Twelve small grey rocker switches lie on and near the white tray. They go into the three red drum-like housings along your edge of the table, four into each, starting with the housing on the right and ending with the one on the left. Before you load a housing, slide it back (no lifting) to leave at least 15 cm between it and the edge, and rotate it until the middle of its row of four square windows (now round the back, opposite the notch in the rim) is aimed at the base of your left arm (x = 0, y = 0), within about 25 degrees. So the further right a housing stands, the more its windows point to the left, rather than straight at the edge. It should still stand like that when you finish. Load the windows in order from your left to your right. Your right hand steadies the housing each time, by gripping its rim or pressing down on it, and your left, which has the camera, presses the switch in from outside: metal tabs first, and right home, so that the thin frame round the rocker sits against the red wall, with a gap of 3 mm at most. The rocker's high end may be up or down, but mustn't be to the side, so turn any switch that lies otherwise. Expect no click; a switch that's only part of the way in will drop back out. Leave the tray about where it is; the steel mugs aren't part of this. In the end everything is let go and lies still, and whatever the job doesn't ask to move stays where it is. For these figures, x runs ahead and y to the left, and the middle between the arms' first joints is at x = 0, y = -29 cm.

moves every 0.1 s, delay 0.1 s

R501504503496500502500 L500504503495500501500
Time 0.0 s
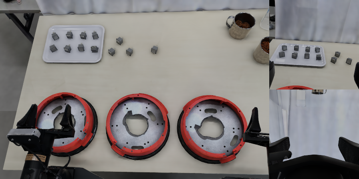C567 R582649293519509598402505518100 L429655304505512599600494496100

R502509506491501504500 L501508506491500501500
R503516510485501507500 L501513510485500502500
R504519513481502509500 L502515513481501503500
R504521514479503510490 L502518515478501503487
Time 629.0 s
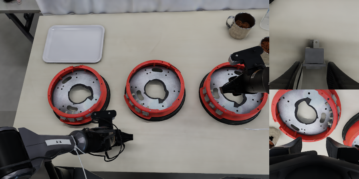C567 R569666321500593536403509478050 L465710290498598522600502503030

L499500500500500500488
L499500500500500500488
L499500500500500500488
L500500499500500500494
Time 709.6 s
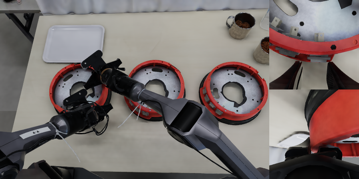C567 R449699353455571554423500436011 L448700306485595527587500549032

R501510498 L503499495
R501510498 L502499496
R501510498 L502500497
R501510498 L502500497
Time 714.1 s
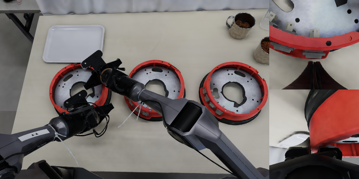C567 R449699353455571554423500436011 L449700306487595529586496551001

R501510498
R501510498
R501510498
R501511498
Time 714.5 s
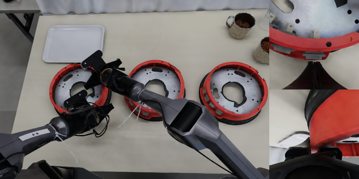C567 R449699353455571554423500436011 L449700306486595529586497550001

R501511498
R501510498
R501510498
R501510498 L499500501
R501510498 L497500503500500501500
R501510498 L497500504
R501510498 L497499504
R501511498 L498499504
R501510498 L497499504
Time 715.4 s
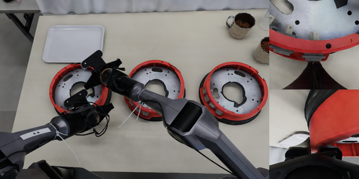C567 R449699353455571554423500436011 L449700307486595529586497550001

R501510498 L497500503
R501511498 L498500502
R501510498 L499500502
R501510498
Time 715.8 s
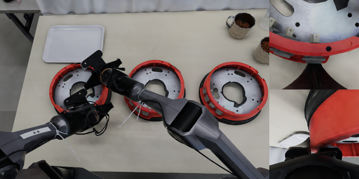C567 R449699353455571554423500436011 L449700307486595528586498550001

R501510498
R501510498
R501510498
R501510498
R501510498
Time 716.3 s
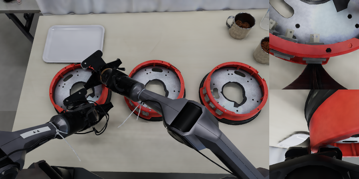C567 R449699353455571554423500436011 L448700308486595528586498550001

R501510498
R501510498
R501510498
R501511498
R501511498 L500500499
R501510498 L500500498
R501510498 L500500498
R501510498 L501500497
R501510498 L501500497
R501511498 L501500497
R501511498 L501500496
R501510498 L501500495
R501510498 L502500494
R501510498 L502500493
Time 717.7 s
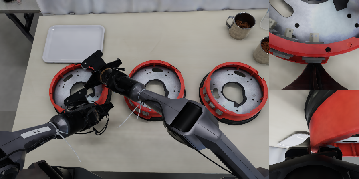C567 R449699353455571554423500436011 L449700307486595529586498550001

R501510498 L501500494
R501510498 L499500495
R501510498 L498500495
R501511498 L498500495
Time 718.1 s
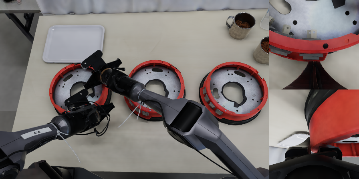C567 R449699353455571554423500436011 L450700307486595529587497550001

R501511498 L498499496
R501510498 L499499498
R501510498
R501511498
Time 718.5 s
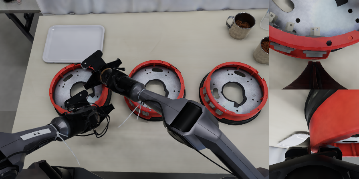C567 R449699353455571554423500436011 L449700306486595528586498550001

R501510498
R501510498
R501510498
R501510498
R501511498
R501510498 L497495495498503500500
R501510498 L494491489497506500500
R501511498 L485491487495512500512
R501511498 L477494486493516499512
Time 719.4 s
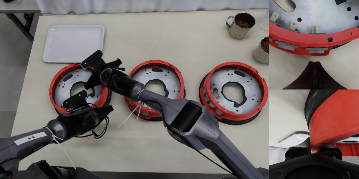C567 R449699353455571554423500436011 L448698304488595528589498545007

R501510498 L474497488494519498523
R501510498 L475498489495521497517
R501510498 L485499494498515498508
R501511498 L489499497501515497500
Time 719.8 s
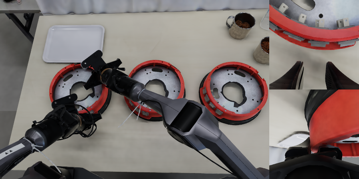C567 R449699353455571554423500436011 L438697298493597522596501526029

R501510498 L490498499503514497500
R501510498 L490498500503513497500
R501510498 L492497500504512498500
R501510498 L493497501505511498500
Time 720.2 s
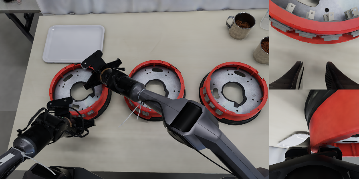C567 R449699353455571554423500436011 L435697297498597524599499512029

R501511498 L494497502505510498500
R501511498 L494497502505510499500
R501510498 L497498504505507499500
R501510498 L496498504505506499500
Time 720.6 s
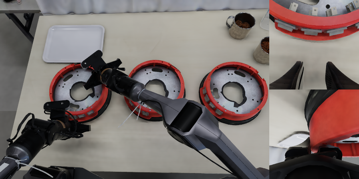C567 R449699353455571554423500436011 L432696295502596526600498500029

R501510498 L495497504506506499500
R501511498 L496497504505506499500
R501510498 L499497505504503499500
R501511498 L501498506503501499500
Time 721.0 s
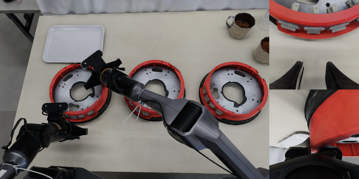C567 R449699353455571554423500436011 L431696295504596529600498494029

R501511498 L501498506503499499500
R501510498 L501498506503499499500
R501510498 L500498505503499499500
R501510498 L500498504
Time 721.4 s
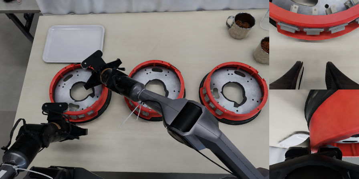C567 R449699353455571554423500436011 L431696296504595530600497494029

R501511498 L500499503
R501510498
R501510498
R501511498
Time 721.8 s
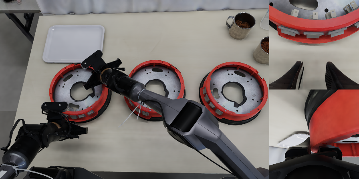C567 R449699353455571554423500436011 L431695297505595532600497495029

R501511498
R501511498
R501510498
R501508498499499498514
R501505498499499498505
R501502498499499498512
